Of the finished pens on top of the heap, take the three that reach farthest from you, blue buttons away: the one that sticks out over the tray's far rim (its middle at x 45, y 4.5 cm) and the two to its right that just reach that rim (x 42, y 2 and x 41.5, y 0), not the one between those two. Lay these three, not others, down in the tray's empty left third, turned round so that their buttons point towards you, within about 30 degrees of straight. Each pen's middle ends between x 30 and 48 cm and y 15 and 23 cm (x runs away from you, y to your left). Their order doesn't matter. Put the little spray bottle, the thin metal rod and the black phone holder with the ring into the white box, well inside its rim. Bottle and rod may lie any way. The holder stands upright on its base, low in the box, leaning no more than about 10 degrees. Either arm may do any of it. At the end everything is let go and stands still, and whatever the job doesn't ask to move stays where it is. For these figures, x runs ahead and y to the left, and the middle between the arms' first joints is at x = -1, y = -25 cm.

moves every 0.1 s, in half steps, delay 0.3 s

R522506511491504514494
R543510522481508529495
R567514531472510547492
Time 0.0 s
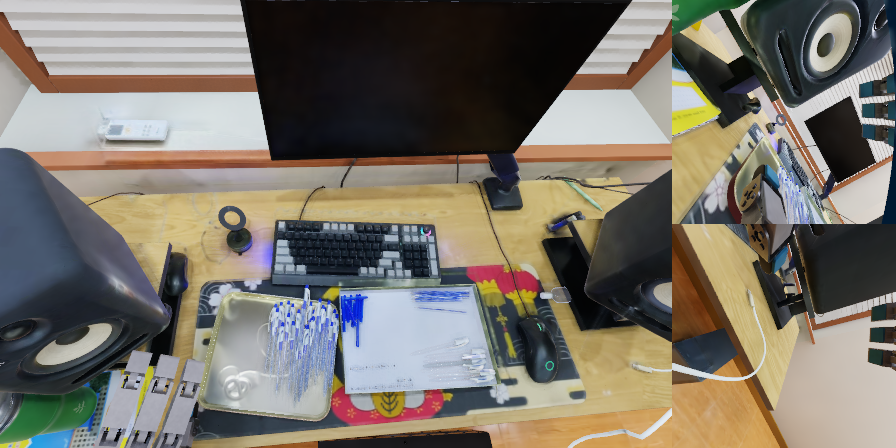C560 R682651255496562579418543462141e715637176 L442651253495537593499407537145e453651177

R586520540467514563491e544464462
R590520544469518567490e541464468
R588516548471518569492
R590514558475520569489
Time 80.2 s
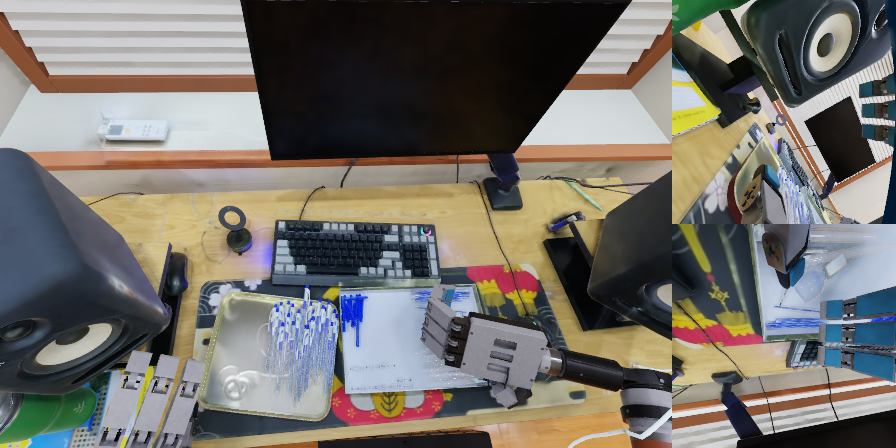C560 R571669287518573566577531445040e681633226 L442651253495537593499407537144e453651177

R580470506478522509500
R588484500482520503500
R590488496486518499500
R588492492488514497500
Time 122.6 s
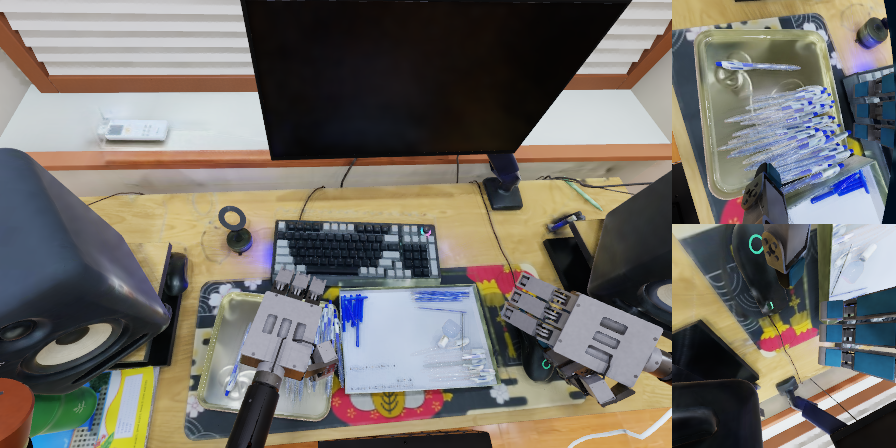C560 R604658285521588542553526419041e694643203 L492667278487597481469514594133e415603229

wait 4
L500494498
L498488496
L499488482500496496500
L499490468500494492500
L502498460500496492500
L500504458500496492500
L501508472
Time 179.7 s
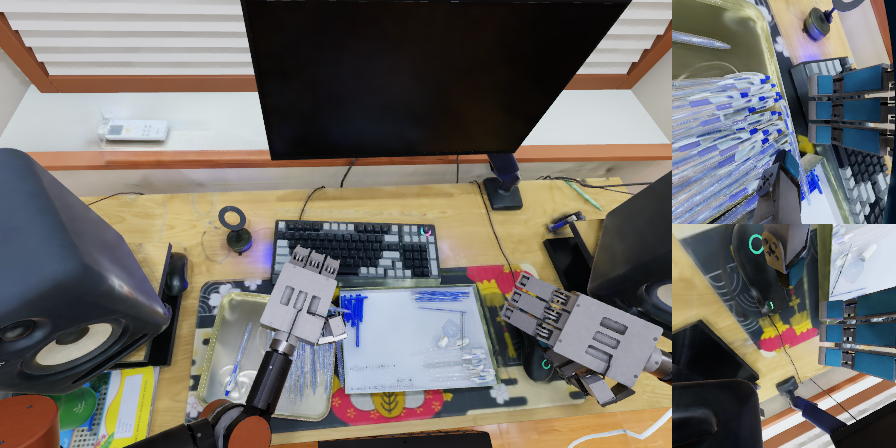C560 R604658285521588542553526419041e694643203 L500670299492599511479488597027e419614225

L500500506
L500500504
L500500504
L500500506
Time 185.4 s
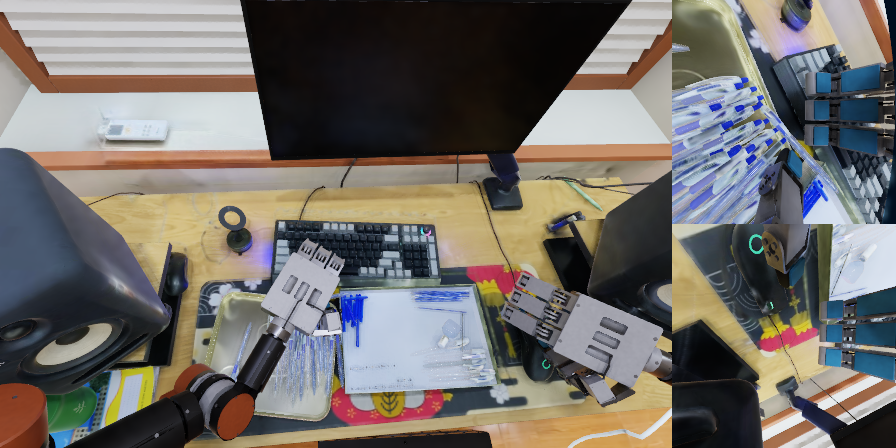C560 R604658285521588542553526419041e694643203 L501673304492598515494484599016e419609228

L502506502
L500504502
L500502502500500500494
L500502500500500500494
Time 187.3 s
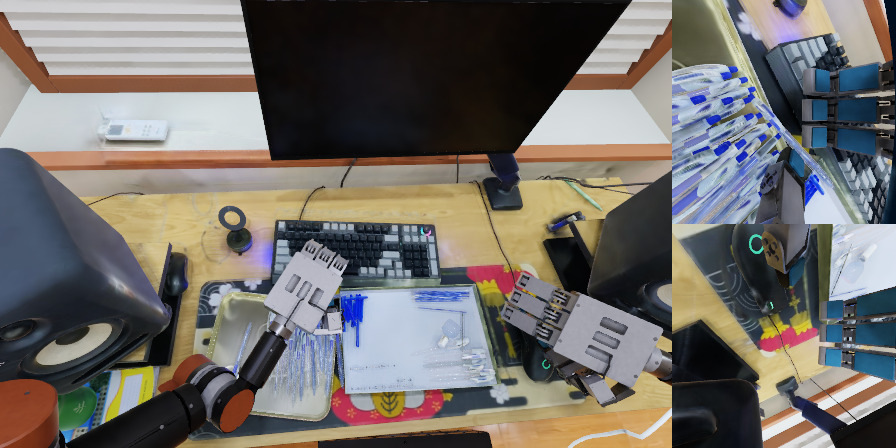C560 R604658285521588542553526419041e694643203 L503674305496598517497483599006e421609229

hold
hold
hold
hold
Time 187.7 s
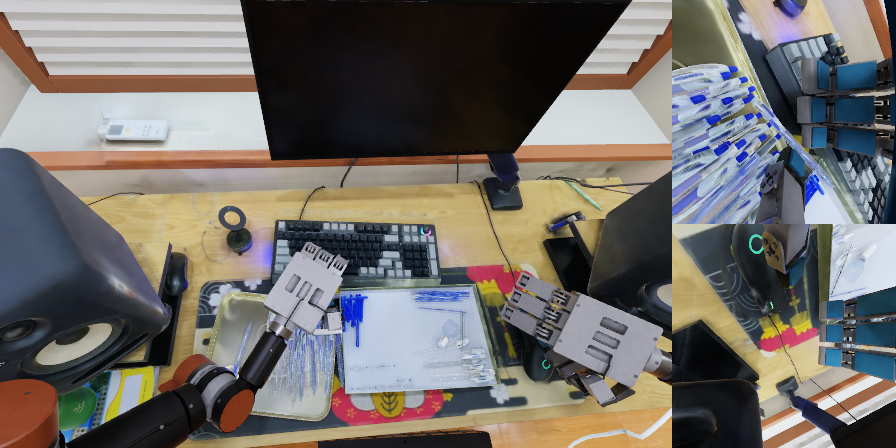C560 R604658285521588542553526419041e694643203 L503674305496598517497483599001e420609229

hold
L500494500
L500488500
L498470500
L498456498
L498460500
L498470500
L498484500
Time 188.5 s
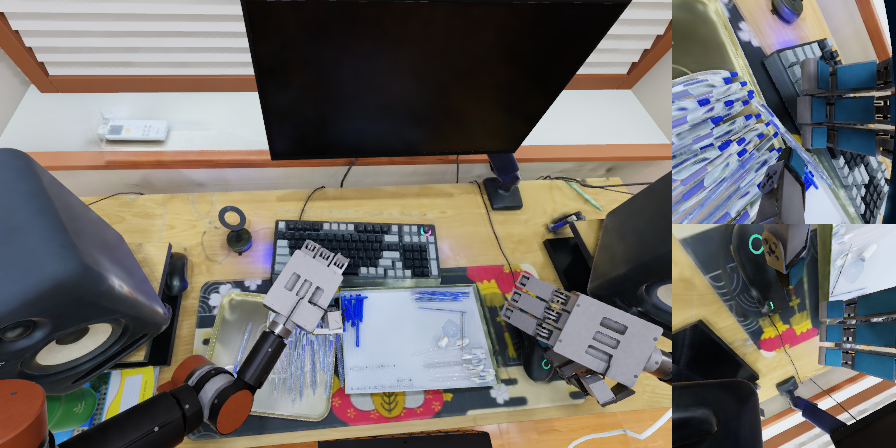C560 R604658285521588542553526419041e694643203 L503671304495598517497483599000e419608229

L498496500
hold
hold
hold
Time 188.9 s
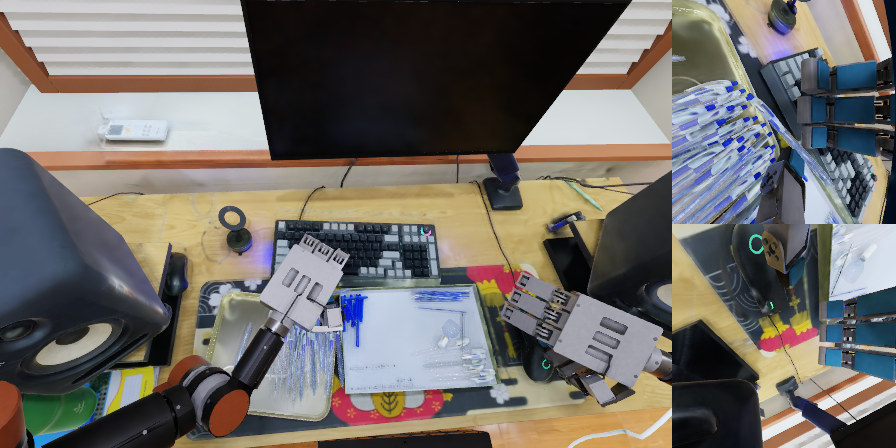C560 R604658285521588542553526419041e694643203 L503664304496598517497483599000e416605229

L488496493500486500500
L477496487500472502500
L465496472498456500500
L454494464496442502500
L454496460496440502500
L456494462498440500500
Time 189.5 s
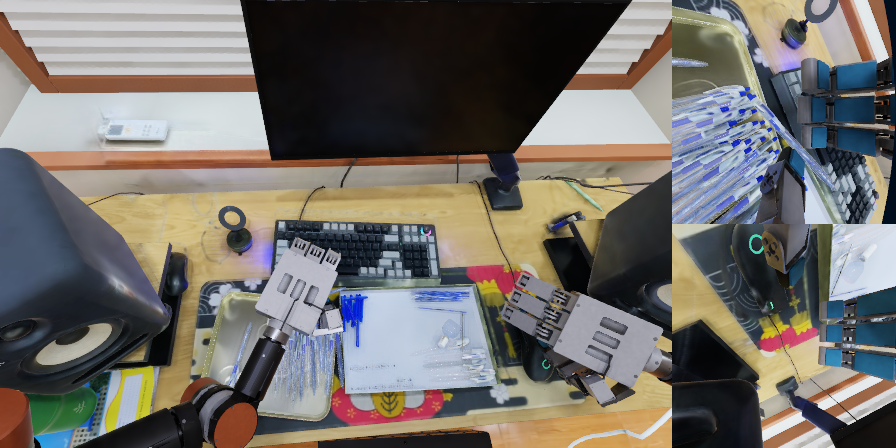C560 R604658285521588542553526419041e694643203 L498663303491598517482482597000e418610226

L446502458498442500500
L434508455498444500500
L422512455500450498500
L418518454502456498500
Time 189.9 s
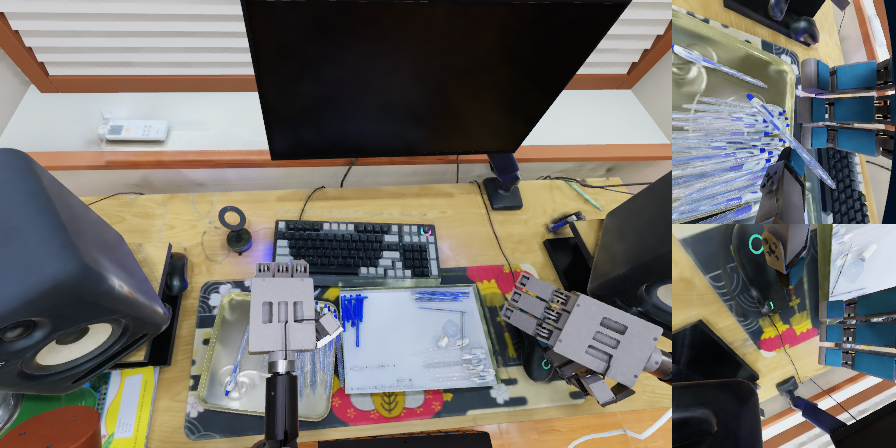C560 R604658285521588542553526419041e694643203 L486661295482598509440482578001e428624221

L416522456502458500500
L416520456502458500500
L420522458502462500500
L422526460502464500500
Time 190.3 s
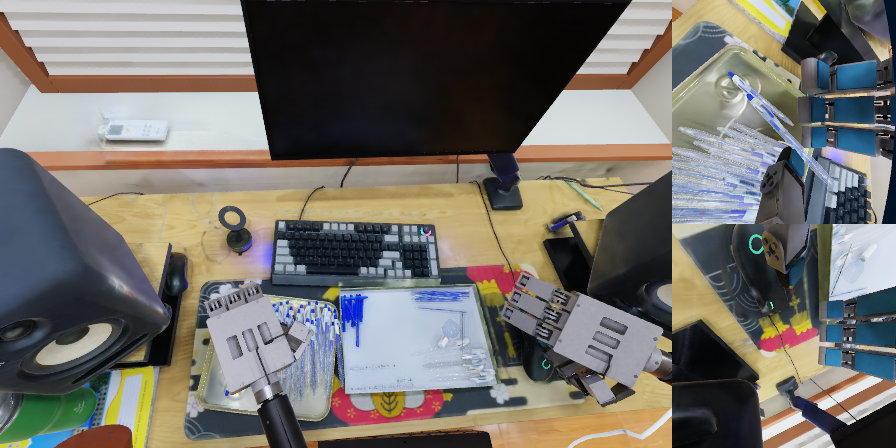C560 R604658285521588542553526419041e694643203 L471663286481598504417482553001e435631215

L453532476500478500500
L480540491500492500500
L490530498
L494520498
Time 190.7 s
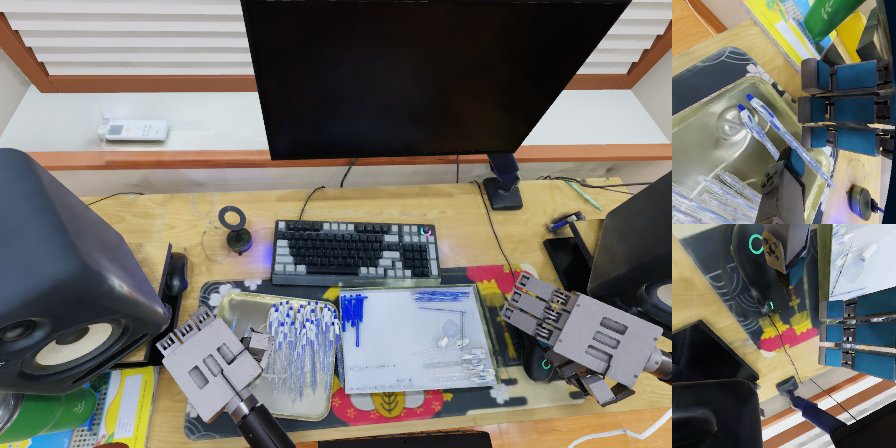C560 R604658285521588542553526419041e694643203 L452669277481598500405481525001e436635209

L498510500
hold
hold
hold
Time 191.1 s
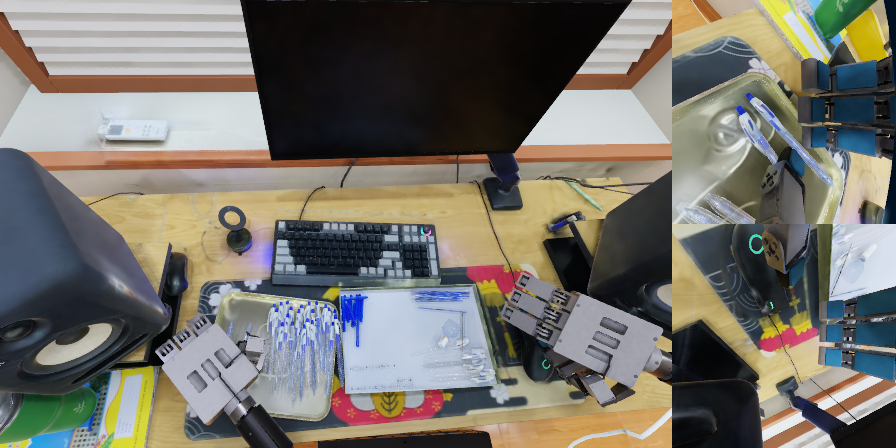C560 R604658285521588542553526419041e694643203 L450675276480598500404481523001e436636207

L500500500500500500519
L500500500500500500519
L500500500500500500508
hold
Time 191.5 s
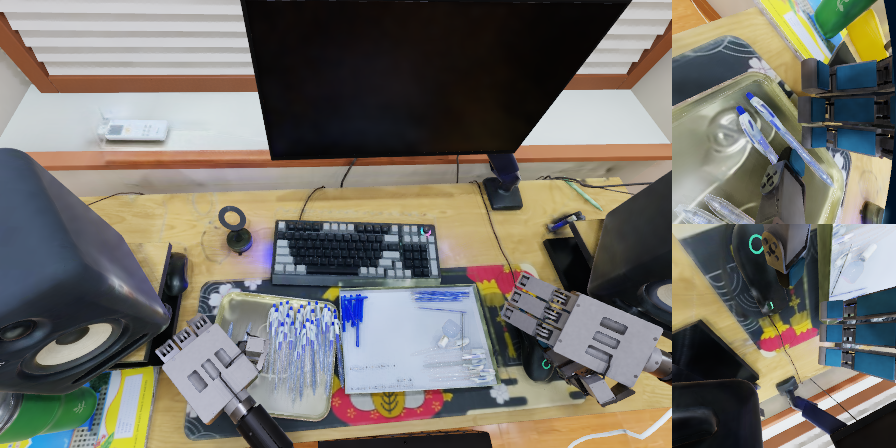C560 R604658285521588542553526419041e694643203 L450675276480598499404481523005e436636207

hold
hold
L502488500
L502474500
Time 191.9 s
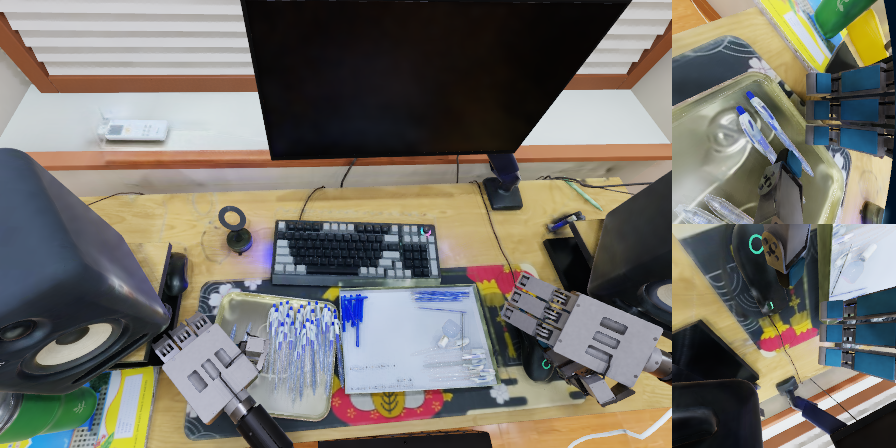C560 R604658285521588542553526419041e694643203 L450675276480598499404481523017e436636207

L522456499498512504508
L540444496498524508509
L500500500500500500505
L500500500500500500500
L515476489494510508500
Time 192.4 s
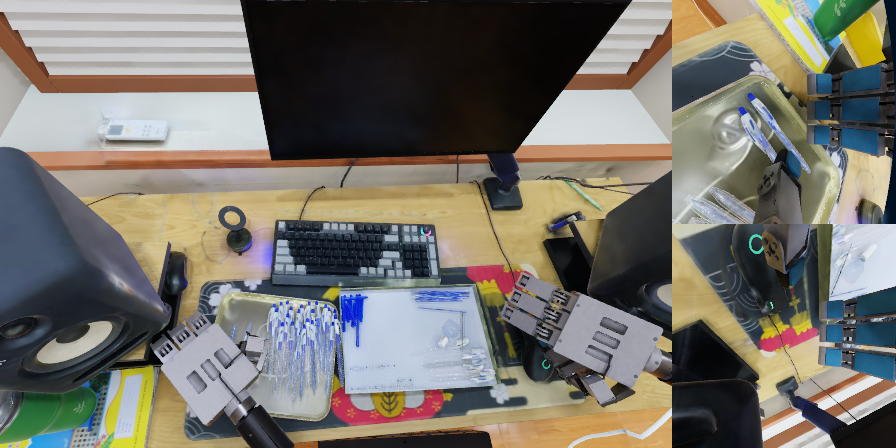C560 R604658285521588542553526419041e694643203 L452670276479598499406480526022e436636208

L510486500
L500500500
hold
L510500494
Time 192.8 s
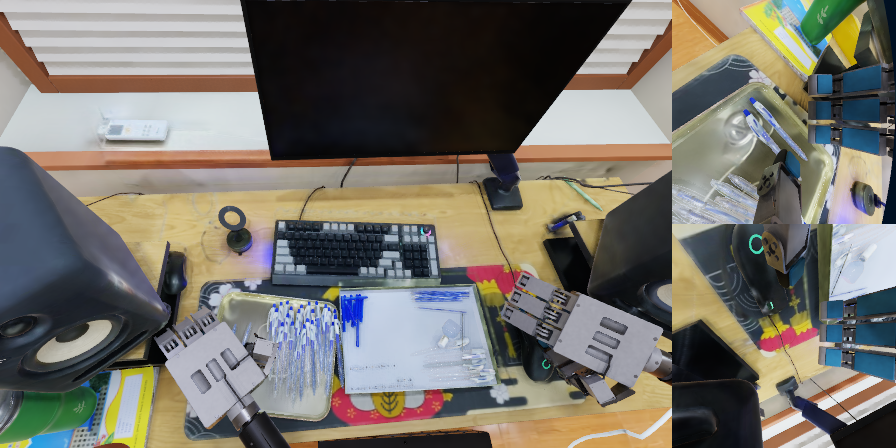C560 R604658285521588542553526419041e694643203 L454668275478597499407479530024e435635209

L520500491
L541498484498506502500
L557496477498510504500
L565484485496532510508
L570474493491554518508
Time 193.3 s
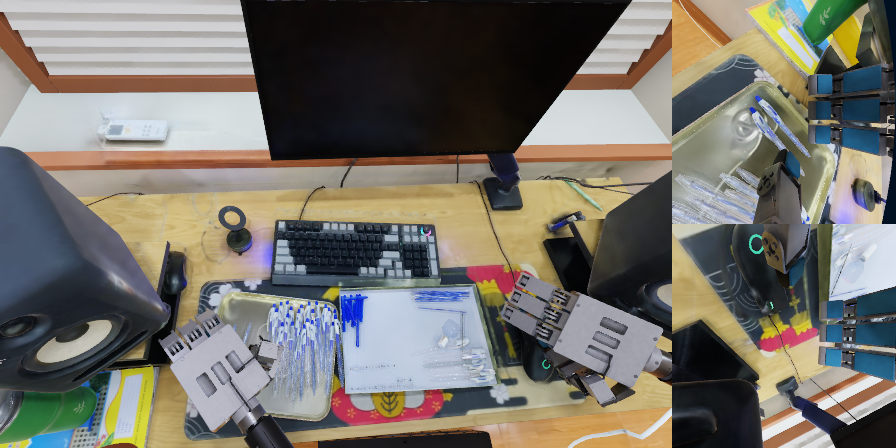C560 R604658285521588542553526419041e694643203 L456668274478597499407479530024e437635209

L566472497493558520512
L566474499493558520509
L568488499495558522517
L570502501497556520514
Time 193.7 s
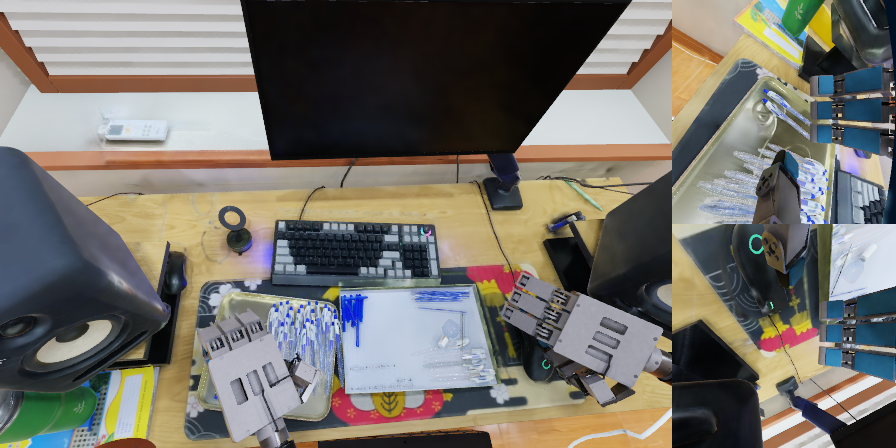C560 R604658285521588542553526419041e694643203 L472664271467595502423472557033e437634211

L570510503497556522521
L570514505499558522516
L552510504501546516514
L536506504501532514509
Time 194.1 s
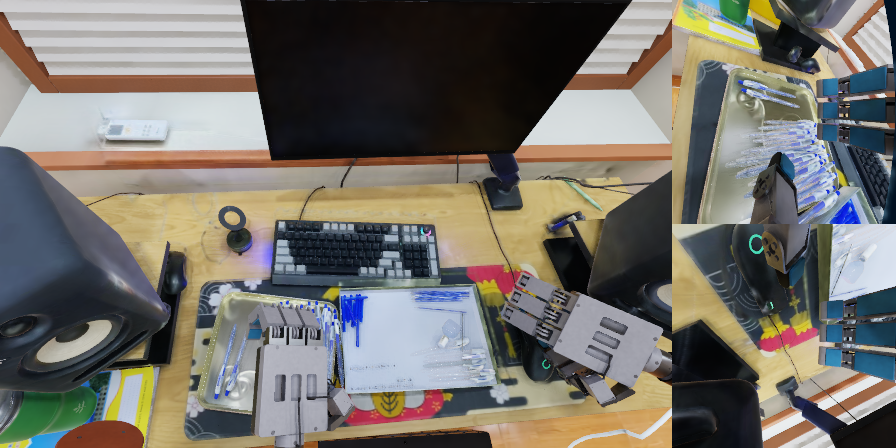C560 R604658285521588542553526419041e694643203 L488662271457589516461465585055e429627217

L518504503500516508505
hold
hold
hold
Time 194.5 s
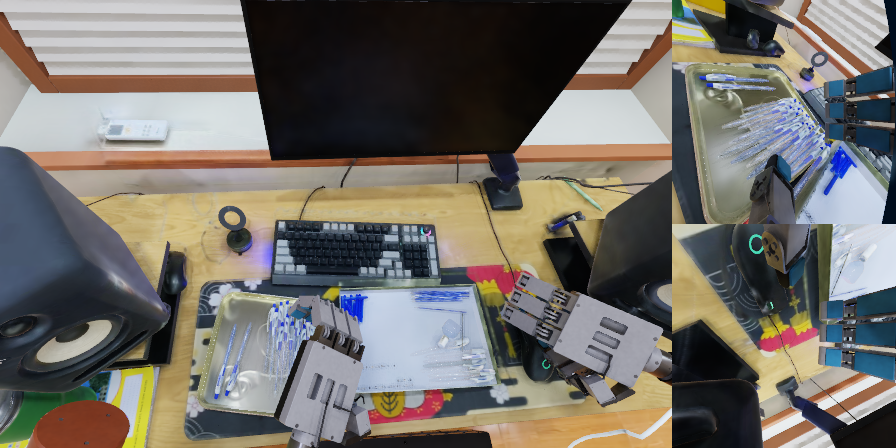C560 R604658285521588542553526419041e694643203 L498664271453583530492463592072e425621223

hold
L500502500
L502504500
L502504500500502500500
L502504500
L500504502500502500500
L502504502
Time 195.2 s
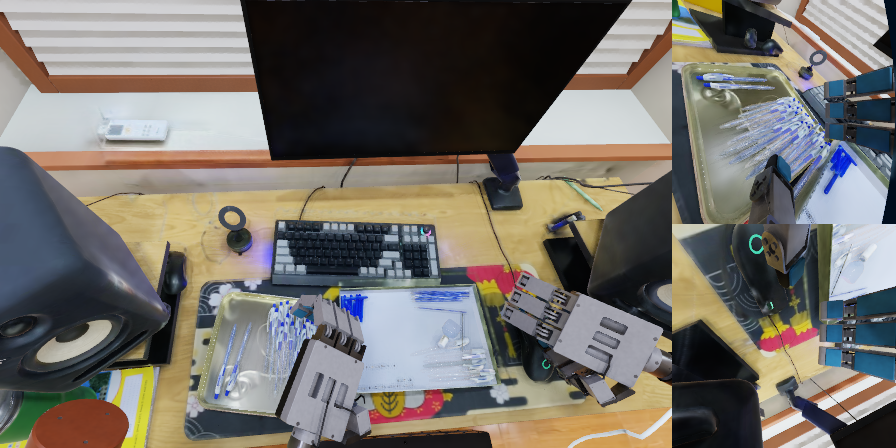C560 R604658285521588542553526419041e694643203 L499665272453583530493463593072e425620223

L502504502500502500500
L502504500
L500504502500502500500
L500504502
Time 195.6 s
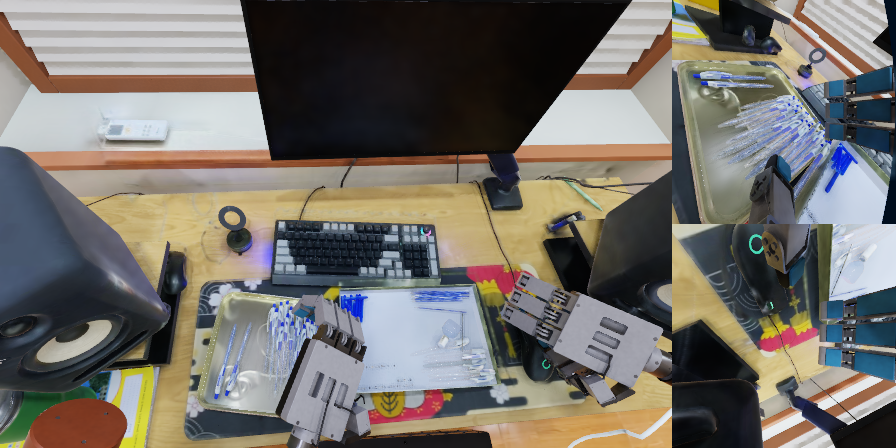C560 R604658285521588542553526419041e694643203 L499666272454583531495463593072e425620223

L500504502
L500504500
L500506500
L500506500
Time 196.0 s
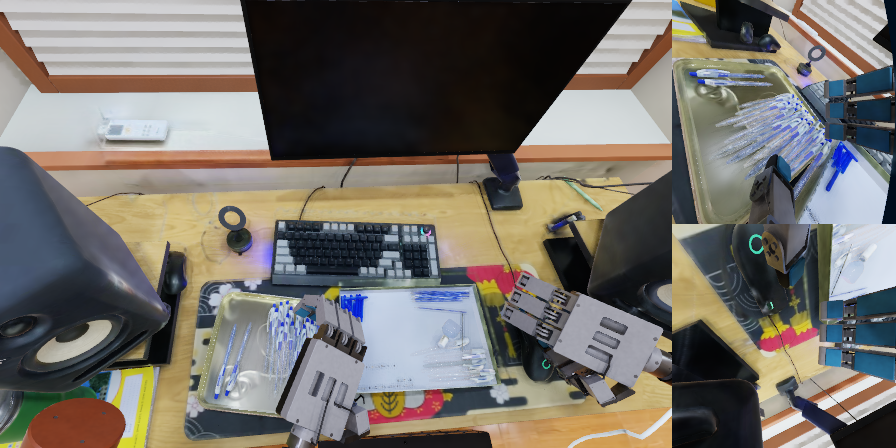C560 R604658285521588542553526419041e694643203 L499666272455584531496463593072e424619223

L500504500
L500504500
hold
L502504500
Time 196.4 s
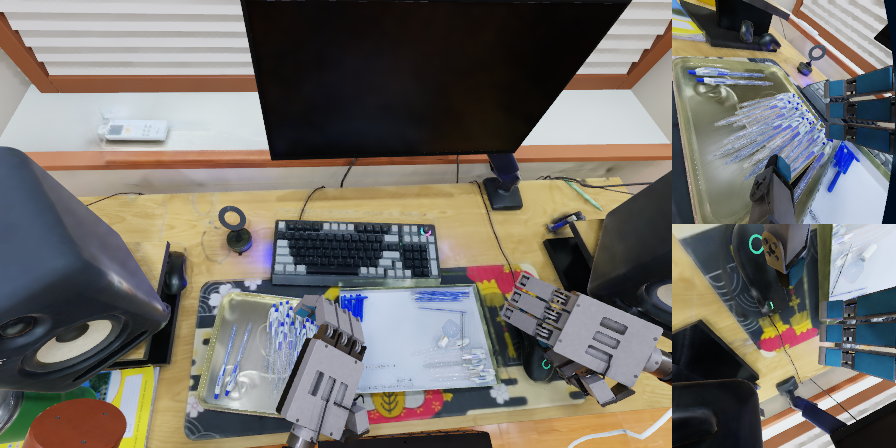C560 R604658285521588542553526419041e694643203 L499668272455583531496463593072e424620223

L502506500
L500506500
L500504500
L500504500
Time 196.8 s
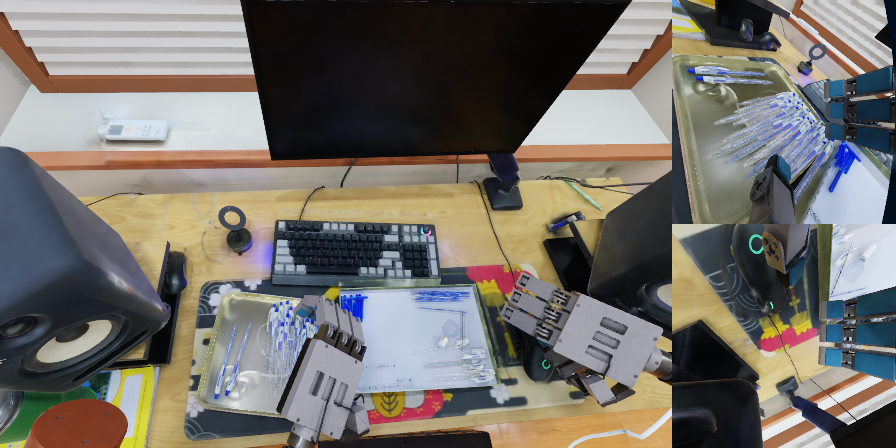C560 R604658285521588542553526419041e694643203 L499668272455583531496463593072e425620223

L500504500
L500504500
hold
hold
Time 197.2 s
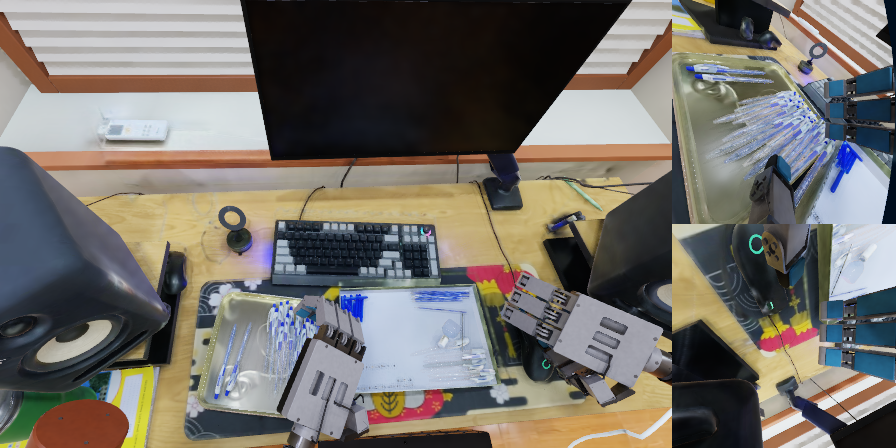C560 R604658285521588542553526419041e694643203 L499669272455583531496463593072e425620223

hold
hold
hold
hold
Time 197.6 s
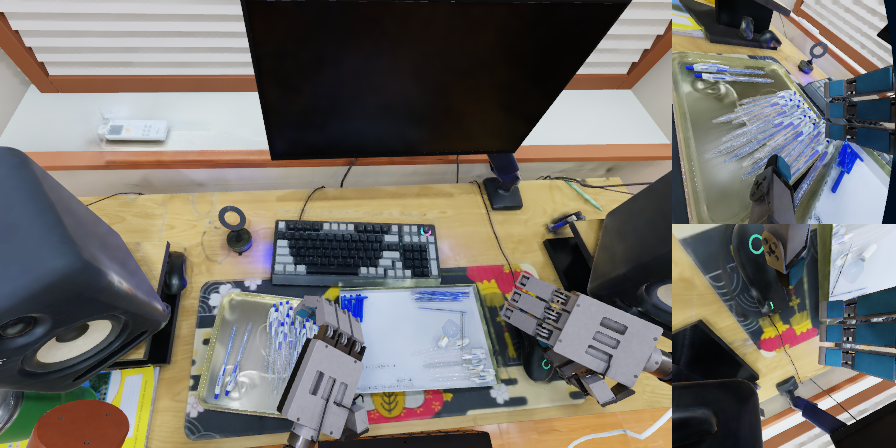C560 R604658285521588542553526419041e694643203 L499669272455583531496463593072e425620223

hold
hold
hold
hold
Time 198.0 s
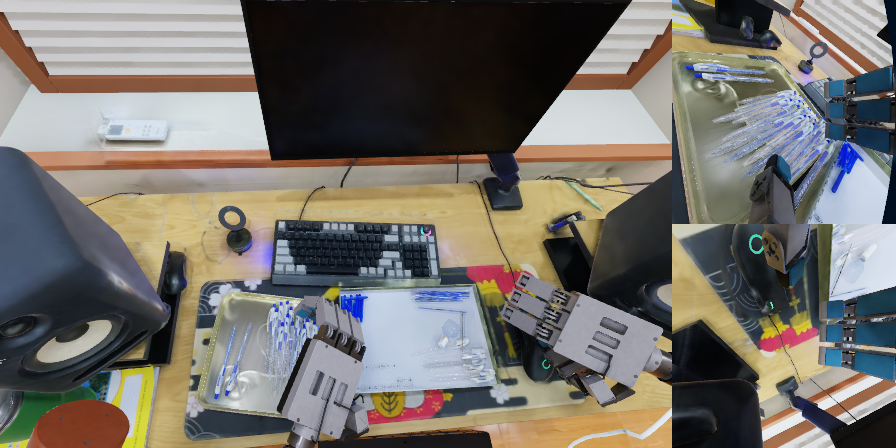C560 R604658285521588542553526419041e694643203 L499670272455583531496463593072e425620223

hold
hold
L498500500
L496500502
L496500502
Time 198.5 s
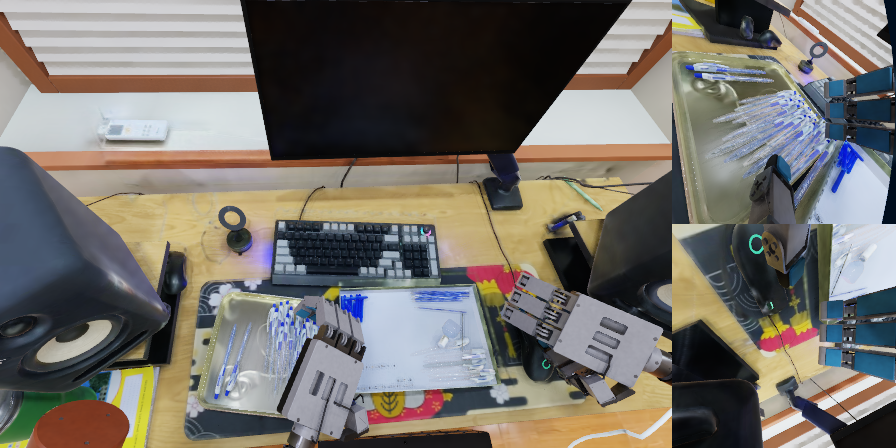C560 R604658285521588542553526419041e694643203 L499670272455583531496463593072e425620223

L498500504
L498498504
L500500500
L500500500
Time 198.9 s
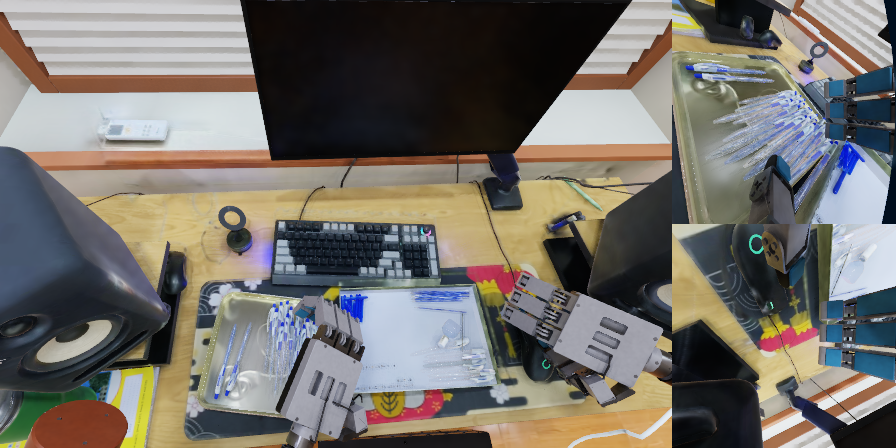C560 R604658285521588542553526419041e694643203 L499670272455584531496463593073e424620223

L500498500
hold
hold
hold
hold
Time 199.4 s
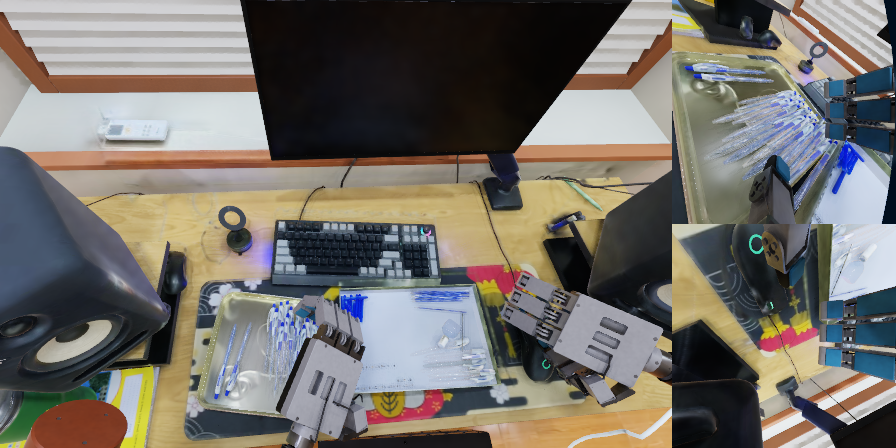C560 R604658285521588542553526419041e694643203 L499670273455583531496463593073e424620223

L498498502
L498498504
L500498504
L500498504
L500500500
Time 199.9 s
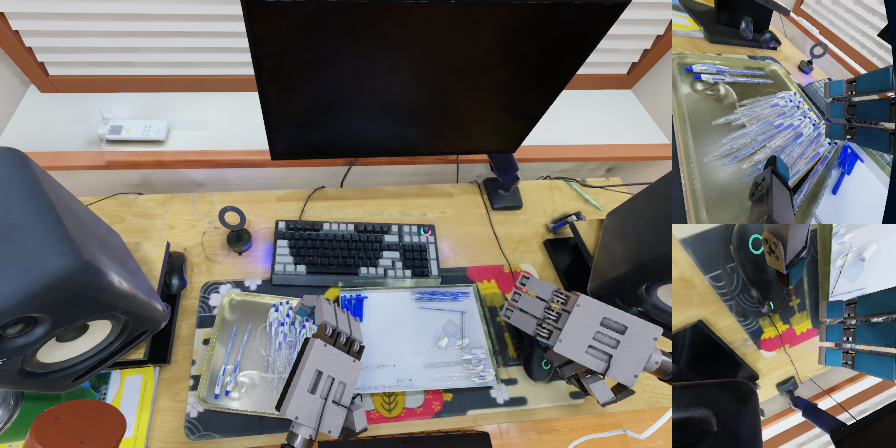C560 R604658285521588542553526419041e694643203 L499669273455583531496463593073e424620223

L500500500
L500500498
L500498498
hold
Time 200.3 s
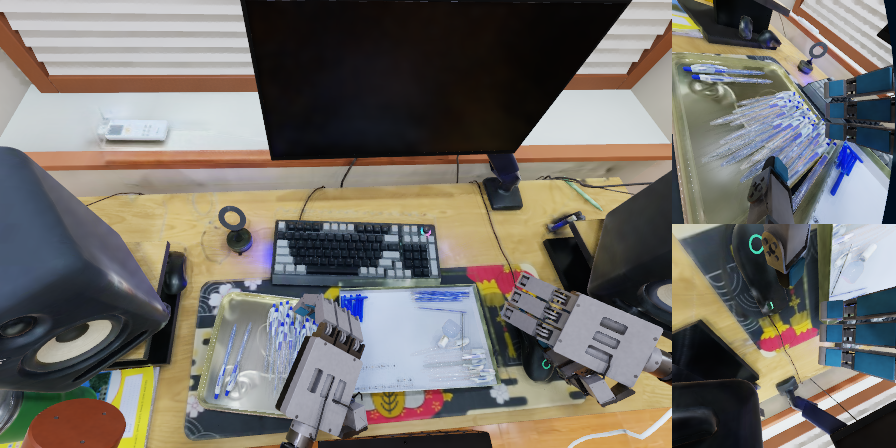C560 R604658285521588542553526419041e694643203 L499669273455584531496463593074e424619223

hold
hold
hold
hold
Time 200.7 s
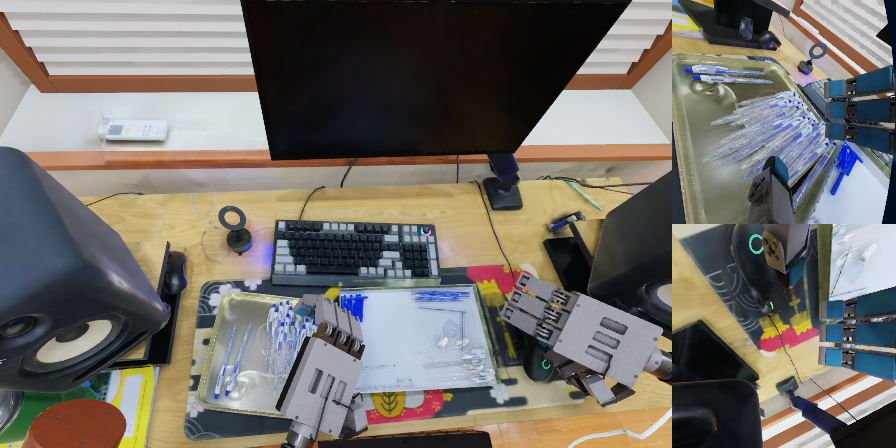C560 R604658285521588542553526419041e694643203 L499669273455583531496463593074e424620223

hold
L500498498
L500496498
L500496500
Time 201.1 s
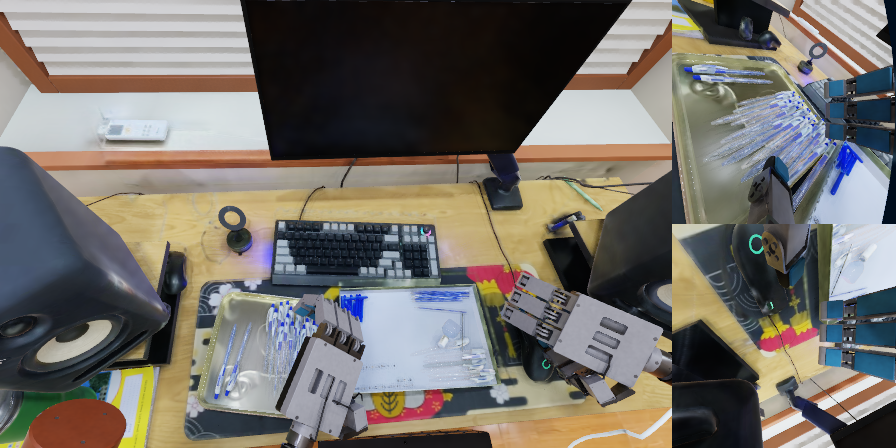C560 R604658285521588542553526419041e694643203 L499669273455583531496463593074e424620223

L498496502
L498498504
hold
L500502500
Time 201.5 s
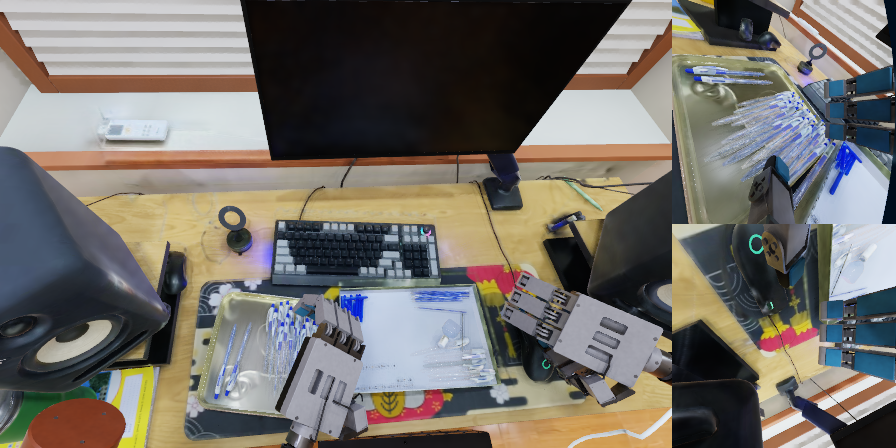C560 R604658285521588542553526419041e694643203 L499668273455583531496463593074e424619223

L500504500
L500504500
L500500500
hold
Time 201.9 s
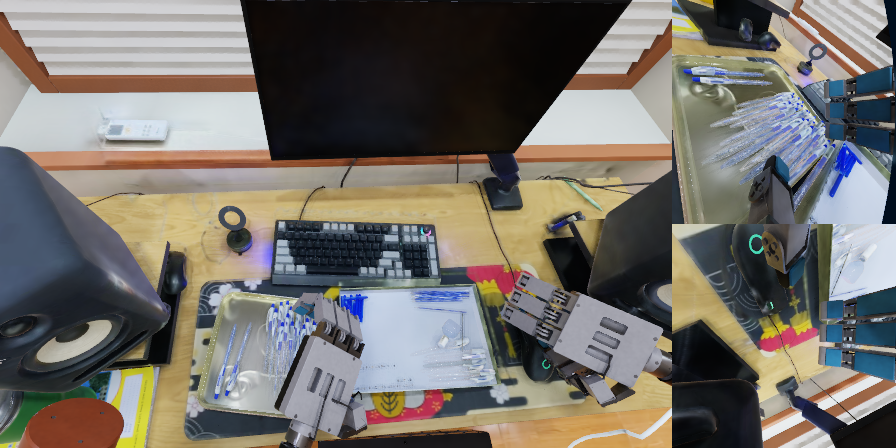C560 R604658285521588542553526419041e694643203 L498668273455584531496463593073e424619223

hold
L500498498
hold
hold
hold
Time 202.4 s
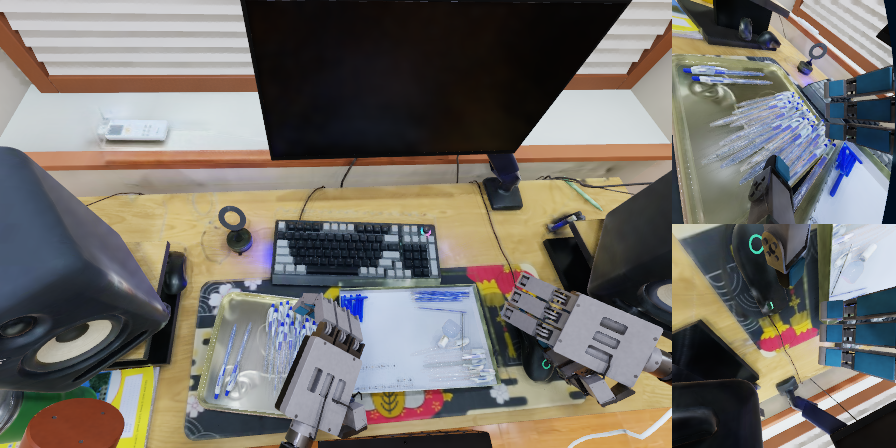C560 R604658285521588542553526419041e694643203 L499669273455583531496463593073e424619223

hold
L500492498
L500486498
L500484502496494500526
L498482506492488500526
L498488508488484497533
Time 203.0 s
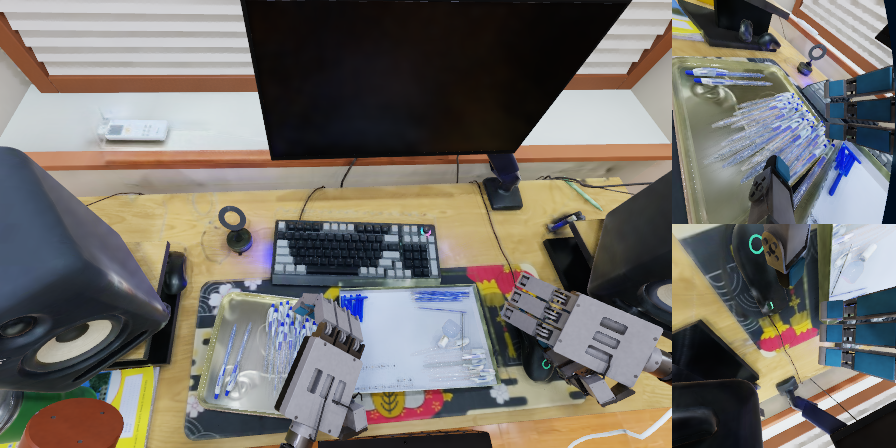C560 R604658285521588542553526419041e694643203 L499668273454583531496463593073e424619223

L498494508484482497524
L498502506480478497518
L496508504478472497509
L496512502478472497512
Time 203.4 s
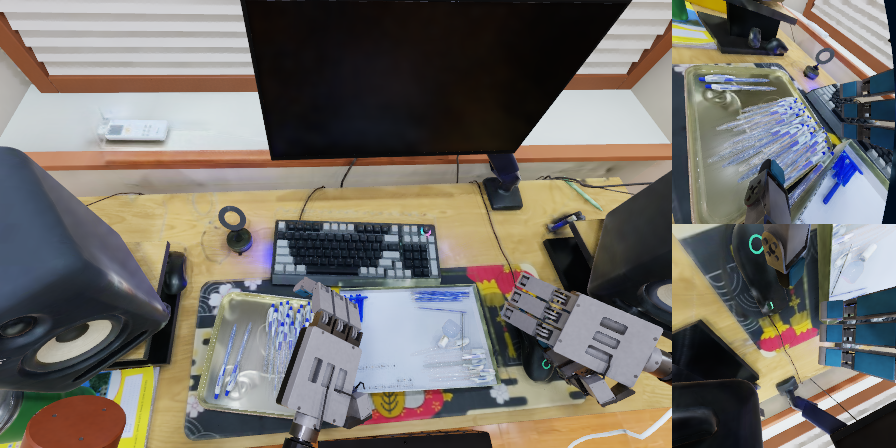C560 R604658285521588542553526419041e694643203 L497665274452585520487470594114e427620224

L498512502480474497509
L498508502484478499508
L500506500488484499506
L502502500494492498500
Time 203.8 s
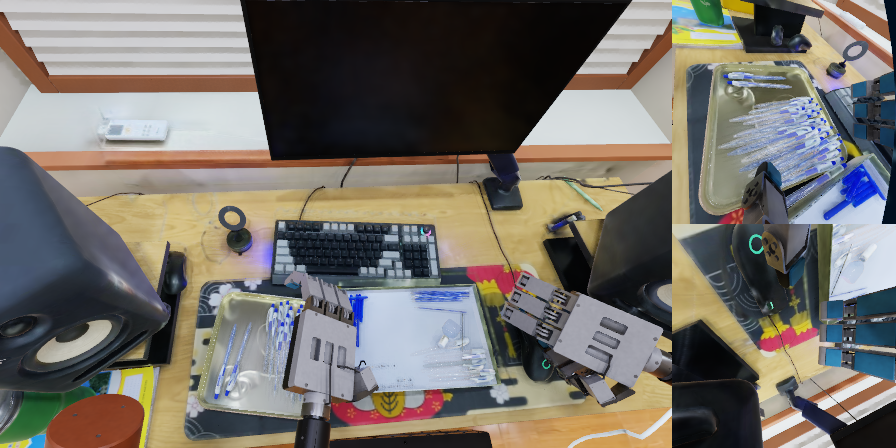C560 R604658285521588542553526419041e694643203 L496666275451587499469484594130e434622224

Le502494506
hold
hold
hold
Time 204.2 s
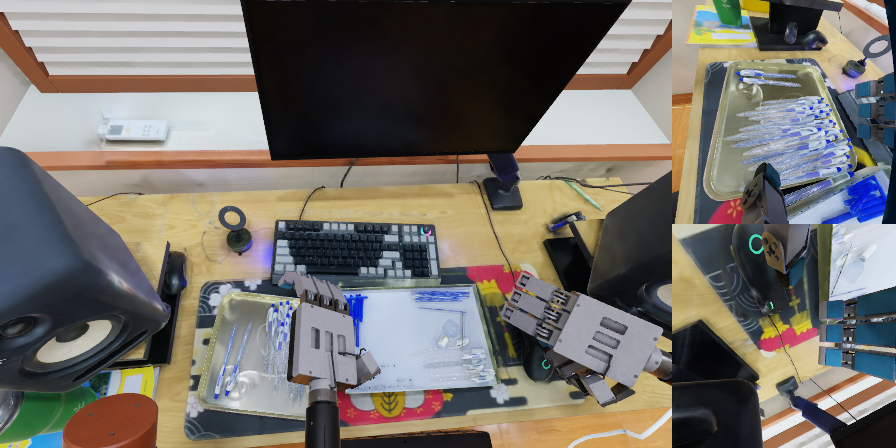C560 R604658285521588542553526419041e694643203 L496668275453587485458493590137e440624225

hold
L498502500
L498504498
L500504498498502500500
L500504498
L498504498
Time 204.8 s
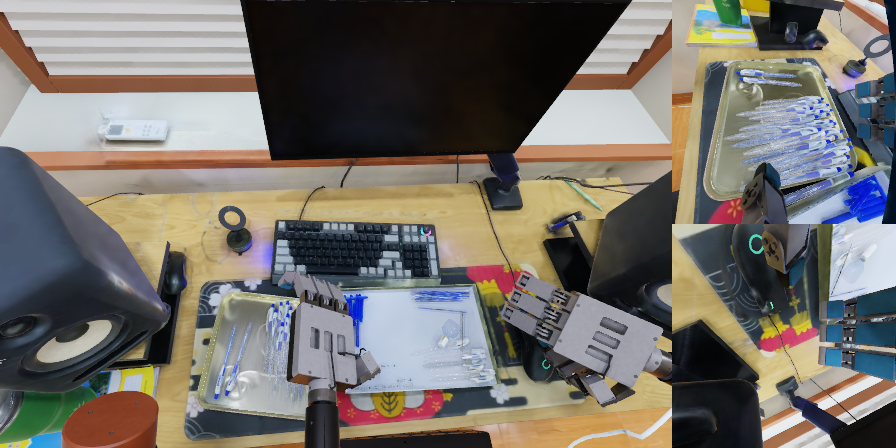C560 R604658285521588542553526419041e694643203 L496668275453587485458493590137e440623226

L498504498
L498504498498502498500
L500506498
L498504500
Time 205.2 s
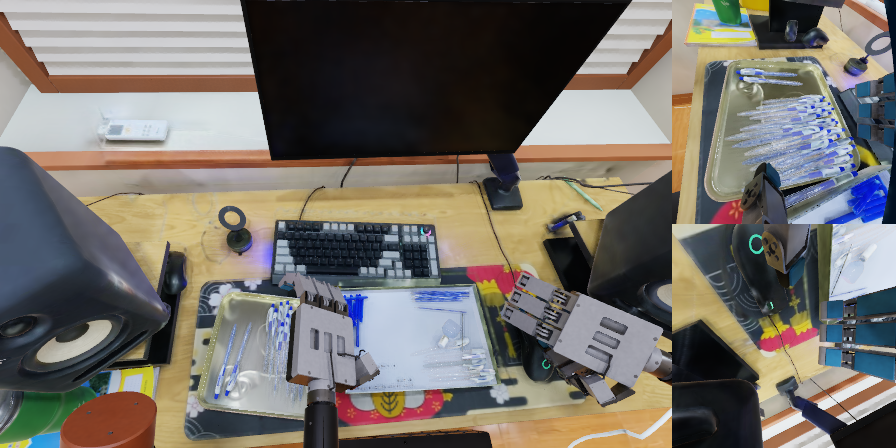C560 R604658285521588542553526419041e694643203 L496669275453587485459494591137e439623225

L500504500
L500506500
L500504500
L500504500
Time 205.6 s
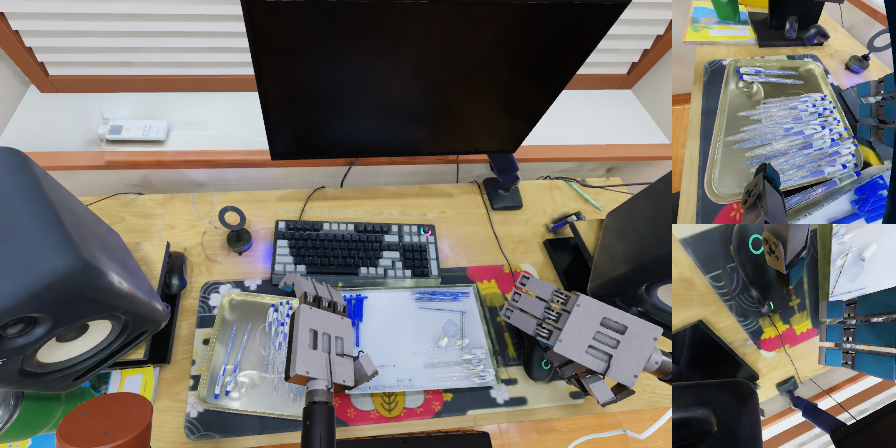C560 R604658285521588542553526419041e694643203 L495670275454587484459495591137e438623225

L500506500
L500504498
L500504498
hold
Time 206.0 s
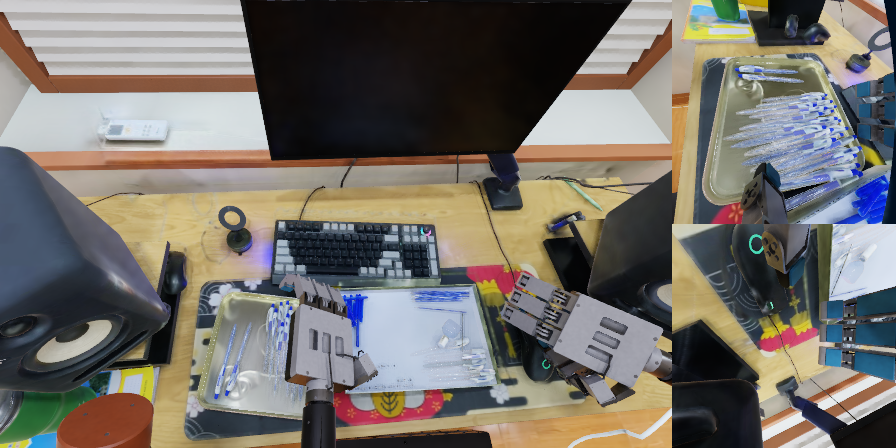C560 R604658285521588542553526419041e694643203 L495670275454587484459495591137e438623225

L500500500
hold
hold
hold
